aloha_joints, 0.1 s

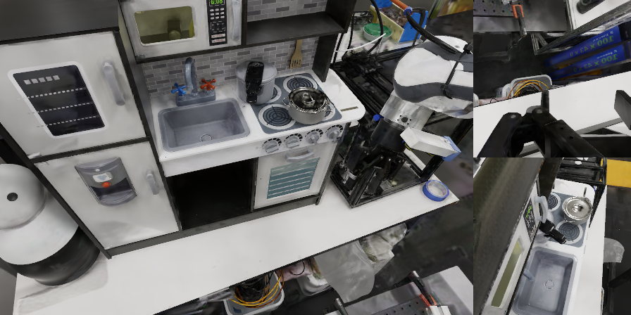R joints 4 -17 -9 -136 23 97 -10, 359 73 563, -30 45 -84, 14 89 43, 69. Camera 66 474 1151, 61 -19 -77, -30 -95 0
[0.070, -0.300, -0.158, -2.376, 0.399, 1.695, -0.169, 0.79]

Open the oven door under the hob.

[0.028, -0.163, -0.281, -2.409, 0.734, 1.791, -0.339, 0.73]
